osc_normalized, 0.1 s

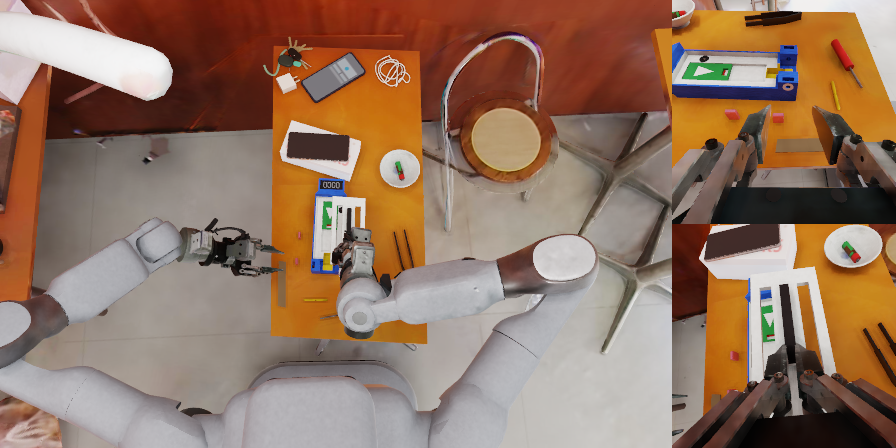R 413 -61 136, 61 6 -79, -4 -99 -11, 10. L 369 104 90, -3 -81 -59, -100 3 0, 39. Camera 118 -30 1391, 25 0 -97, -1 -100 0

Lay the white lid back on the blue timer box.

[0.025, 0.055, -0.048, 0.024, -0.004, -0.007, 1.00, 0.000, 0.000, 0.000, 0.000, 0.000, 0.000, 0.08]
